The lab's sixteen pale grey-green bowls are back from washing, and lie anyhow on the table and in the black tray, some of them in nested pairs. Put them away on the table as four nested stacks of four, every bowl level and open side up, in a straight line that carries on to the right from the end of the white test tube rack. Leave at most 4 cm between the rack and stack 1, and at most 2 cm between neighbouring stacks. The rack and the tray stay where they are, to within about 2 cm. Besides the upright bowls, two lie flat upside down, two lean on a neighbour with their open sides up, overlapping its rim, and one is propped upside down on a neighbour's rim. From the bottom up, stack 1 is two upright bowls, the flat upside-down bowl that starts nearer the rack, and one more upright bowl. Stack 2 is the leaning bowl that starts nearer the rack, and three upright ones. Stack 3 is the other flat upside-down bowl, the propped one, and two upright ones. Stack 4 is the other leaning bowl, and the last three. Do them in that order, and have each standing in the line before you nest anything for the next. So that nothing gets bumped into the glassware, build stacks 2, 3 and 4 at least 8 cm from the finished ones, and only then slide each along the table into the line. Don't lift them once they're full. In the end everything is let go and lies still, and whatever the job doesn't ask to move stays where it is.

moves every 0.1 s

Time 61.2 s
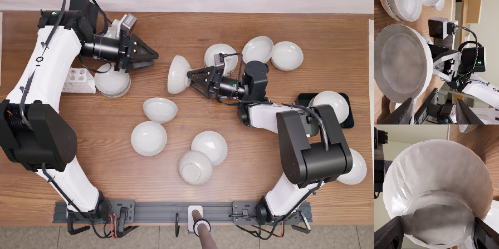C574 R503659331405510530514599510056 L482637334592540503540408498037

R494480496511498508490 L507500502497500490500
R494481495510498507490 L506498502498500491500
R495482496510498505490 L505495502500500493500
R496482496510498504490 L503495502501500494500
R496483496510498503490 L502493501501500495500
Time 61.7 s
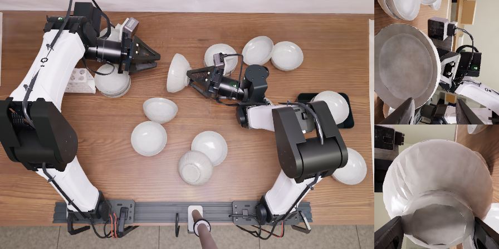C574 R502657331405504530508599512056 L484639335594535503535406503037

R496485496509498502490 L502492501502501495500
R497488496508498502490 L502492500502501495500
R498491497506498501490 L501494500502501496500
R499493498505499501490 L501496501502501498500
R500496499 L500498501
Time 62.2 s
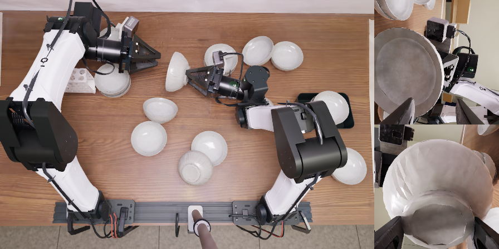C574 R501654331404500529506598519056 L484637335595532502531405502037

hold
hold
hold
hold
hold
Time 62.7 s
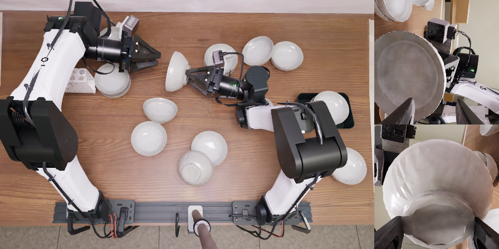C574 R501653331404500528506598520056 L484637335595531503531405500037

hold
hold
hold
hold
L509502500
L517503500
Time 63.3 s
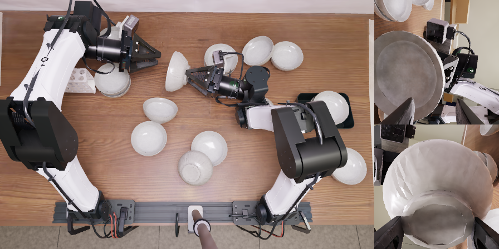C574 R501653331404500528506598520056 L485637335595531502531405501037

L521504499
L520502498
L516497499
L512493500504499502500
L510492500504499502500
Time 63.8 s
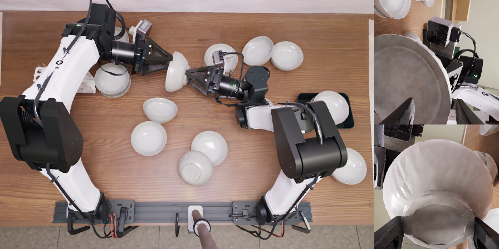C574 R501654331404500528506598520056 L492641335595531500531405504037

L508492499504499502500
L507493499504498502500
L507495498504498502500
L508495498504499502500
L506494498504499501500
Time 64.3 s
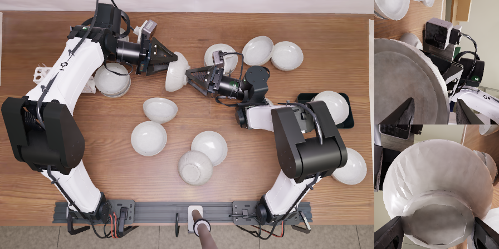C574 R501654331404500528506598519056 L495641335595531500531405504037

L504493499504499501500
L501494498504498501500
L501493498504498501500
L501493497503499502500
L501492498504499502500
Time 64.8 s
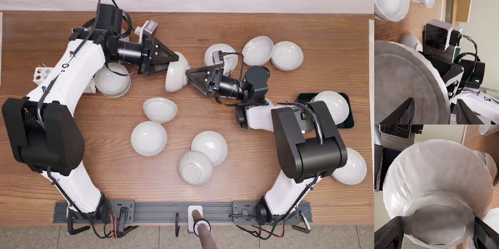C574 R501654331404500528506598519056 L496641335595531501531405503037

L500492498504499501500
L500494498
hold
L500503501
L500505501
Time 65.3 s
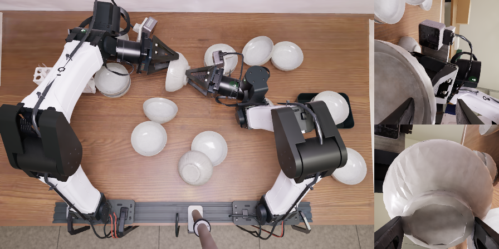C574 R501654331404500528506598520056 L496639335595532503532405500037

L500504500
L500504500
L500503500
L500503500
L500502500
L500502500
L500502500
L500502500
L500502500
L500502500
L500502500
L500502500
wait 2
L500502500
L500502500499500500462
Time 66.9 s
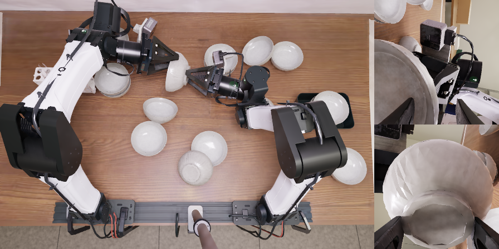C574 R501654331404500528506598520056 L496639335595532503532405500027

L500501500499500500462
L500500500500500500483
L501498500500501500491
L501498500500501500491
L501498500500501500491
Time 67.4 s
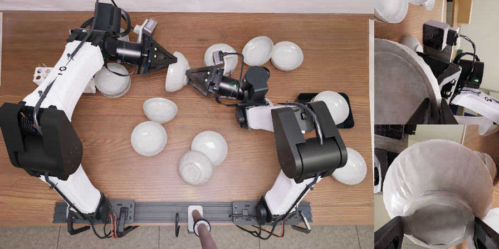C574 R501654331404500529506598519056 L496640335594533502533405501010

R499500500500500500516 L500497500
R499499500500500500515 L500497500
R499499500500500500514 L500497500
L501495501
L501494502
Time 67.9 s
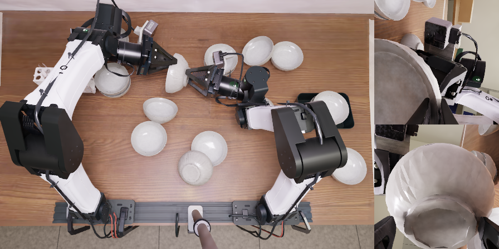C574 R501654331404500529506598519070 L496641334594533501533406502010

L500495502
R510500497 L490496504
R520500494 L480496507
R530501489500501495500 L475500507503499507491
R537502485500503490500 L470505506503498515491
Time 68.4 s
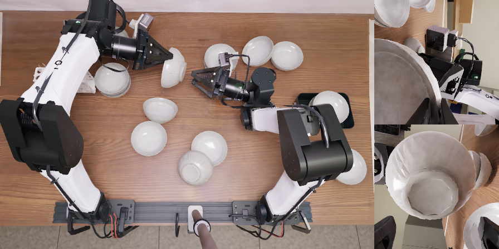C574 R505654330404501530507598519070 L493639337594534502534406498010

R536503481499504486500 L471510501503498522491
R533510478497504484500 L472514498503499526491
R534523475493505482500 L471520497502498528491
R536532473490506480500 L468524497501498529491
R538535471488507479468 L467525498502497530491
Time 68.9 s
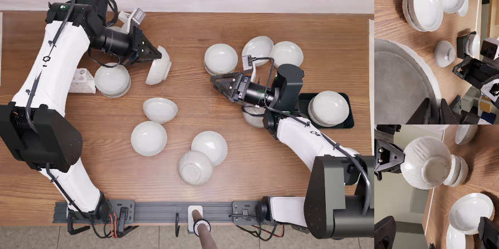C574 R521651323410519540529593523063 L484641338580560508561421490010

R539534470488508478468 L466522499503497530491
R539532469489508478482 L465521500504497530491
R540529469490508478500 L466518499505497530491
R540526469491508478500 L466515500507497531491
R540523469491508478500 L467512499508497531491
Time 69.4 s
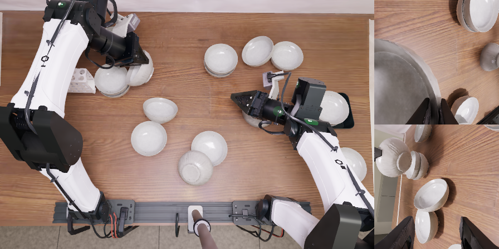C574 R535657314422541548552584513039 L475649339558581512582443490010

R539521469492507478500 L468509497509498531491
R539519470492507479500 L467508497509498531491
R540518470492507479500 L466510498509497531491
R540517470492508479500 L465512501510496531491
R540516470493508479500 L465513501510496531491
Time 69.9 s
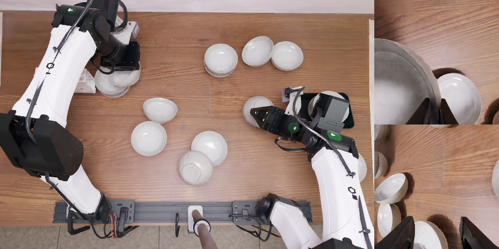C574 R553662304445563555576565501039 L466656338524595519597478486010

R539515469493507479500 L465511503511497531491
R539517468492507480500 L466509504512497531491
R538519467491508481500 L467509505513496532491
R537520467491508481500 L469509505513496532491
R536522466491508481500 L472509506513496531491
